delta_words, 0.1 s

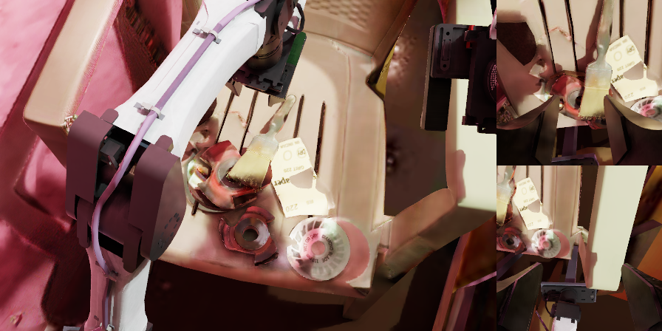R 244 478 250, 2 88 48, 100 1 -5, 87. L 12 650 382, 7 96 26, 94 3 -34, 49. Camera 801, 0 93 37, 100 0 0

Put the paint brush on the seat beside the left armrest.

L right 18 down 23 near 4 tipnear 6 cw 7 tipleft 1 close 1
